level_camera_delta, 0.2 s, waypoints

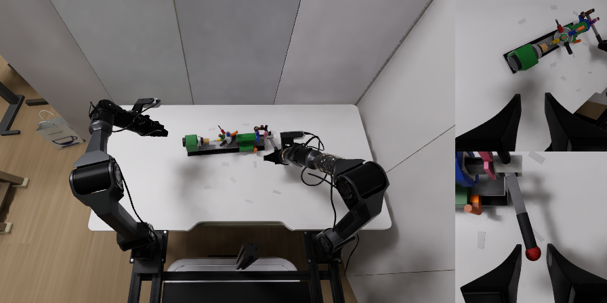R 218 935 457, -3 91 41, 100 0 9, 29. L -236 798 486, 57 80 16, 80 -50 -34, 27. Camera 1012, 0 89 46, 100 0 0

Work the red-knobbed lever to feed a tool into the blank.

R500500500500500500499 L513509495489489491503
